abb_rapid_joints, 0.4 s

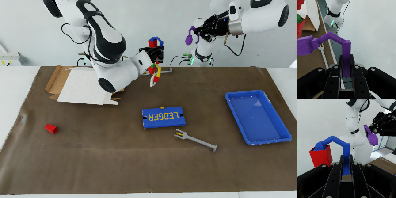R joints -9 24 38 -92 61 77 -121, 377 35 344, -78 62 -13, 60 79 12, 14. L joints -21 -24 15 -121 -44 67 86, 283 219 376, -53 -66 -53, -84 33 44, 14. Camera 1041 -46 876, -58 3 -82, 2 100 2
T_ROB_R: MoveAbsJ [-9.2,23.6,38.2,-92.0,60.7,76.9,-121.0], vmax, fine, tool0;
T_ROB_R: g_MoveTo 14.0;
T_ROB_L: MoveAbsJ [-21.5,-23.6,14.6,-121.3,-43.7,67.0,86.3], vmax, fine, tool0;
T_ROB_L: g_MoveTo 13.8;

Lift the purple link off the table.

T_ROB_R: g_MoveTo 0.2;
T_ROB_L: MoveAbsJ [-27.5,-20.1,15.3,-118.4,-59.7,65.2,100.1], vmax, fine, tool0;
T_ROB_L: g_MoveTo 0.0;
